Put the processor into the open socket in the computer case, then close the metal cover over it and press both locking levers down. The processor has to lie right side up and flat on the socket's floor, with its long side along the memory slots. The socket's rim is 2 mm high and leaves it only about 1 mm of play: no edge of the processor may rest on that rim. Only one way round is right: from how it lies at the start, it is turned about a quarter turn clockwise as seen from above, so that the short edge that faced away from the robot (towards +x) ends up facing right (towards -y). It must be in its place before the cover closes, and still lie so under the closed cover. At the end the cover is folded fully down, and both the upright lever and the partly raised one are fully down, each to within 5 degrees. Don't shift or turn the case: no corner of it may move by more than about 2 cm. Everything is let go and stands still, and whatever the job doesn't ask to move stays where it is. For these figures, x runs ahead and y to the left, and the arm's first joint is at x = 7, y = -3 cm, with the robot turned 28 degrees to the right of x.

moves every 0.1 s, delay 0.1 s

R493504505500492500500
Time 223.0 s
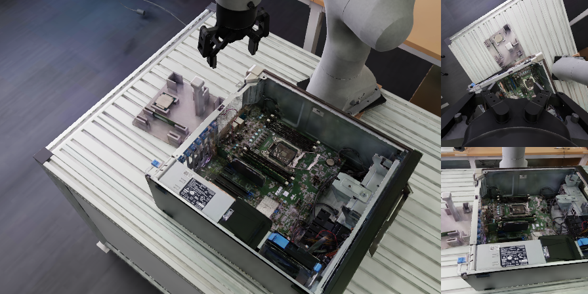C559 R508656402497600501590503544085e615576455

R485509510500485500500
R471518519500474499500
R464523523501464499500
R457525527500459499500
R455525528500457500500
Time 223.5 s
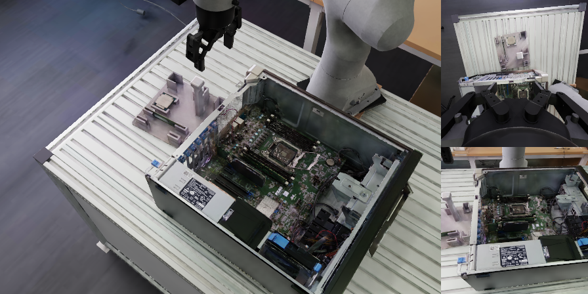C559 R496664410498600500560501580085e605573454

R454526529500456500500
R456526527500458499500
R473515516500475499500
R473514516500476500500
R484508509500480500500
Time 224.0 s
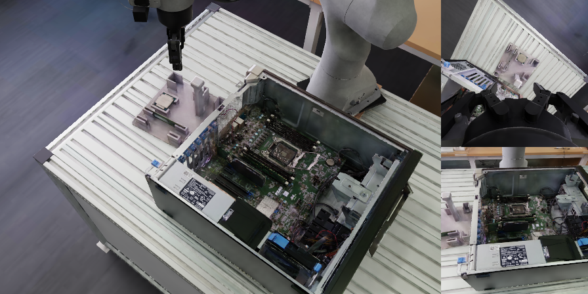C559 R476675423499600499496501600085e584568451

R473517518500477499500
R480512511501479500500
R474517514500476500500
R485512509500480500500
R477518514499477499500
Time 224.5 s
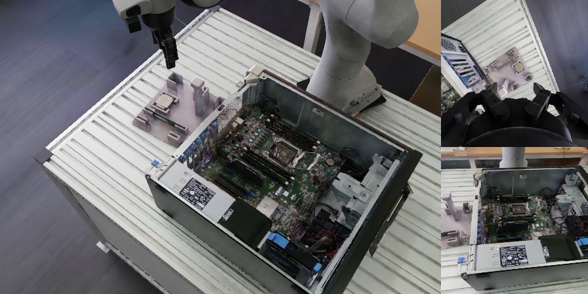C559 R466682430499600500456500590085e573568446

R483513509500479500500
R487530507500478500500
R494544504501472500500
R499558500500476499500
R499558499500483500500
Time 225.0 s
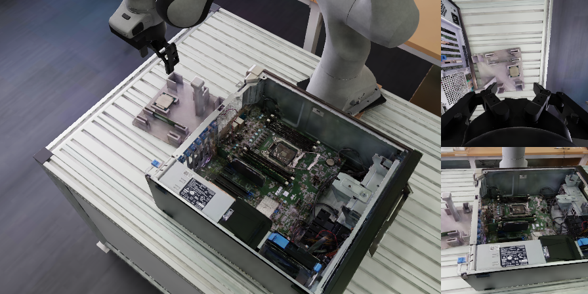C559 R460698434501600500421500561085e560571436

R500550496499491501500
R499544498
R498531501
R498521500
R498507498
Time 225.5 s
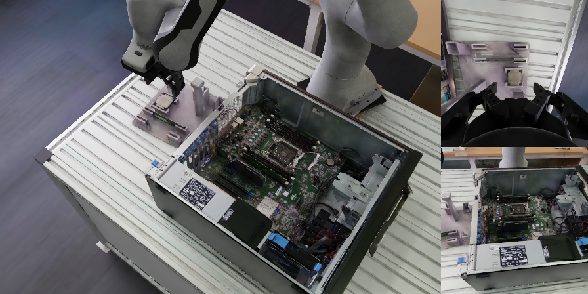C559 R461721434500600501414500552085e544578424

R499502499
hold
hold
hold
R500506499500500500476
R500511499500501500476
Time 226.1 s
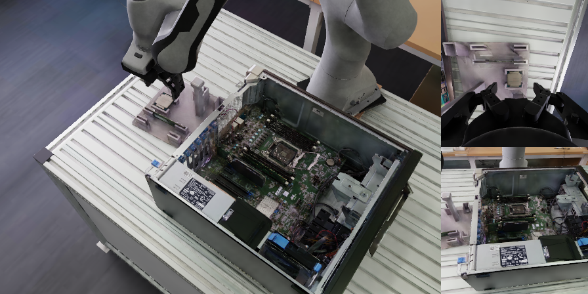C559 R460722434500600500414500552083e543579423

R500513499500501500480
R499510499500500500488
R499506499
R499506500
R500508500
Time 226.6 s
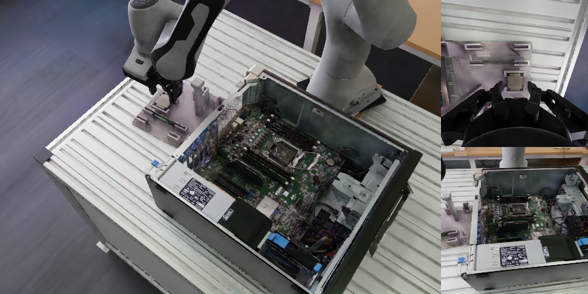C559 R461727433500600500415500552059e540581422

R500508500
R499507500
R499503500
hold
hold
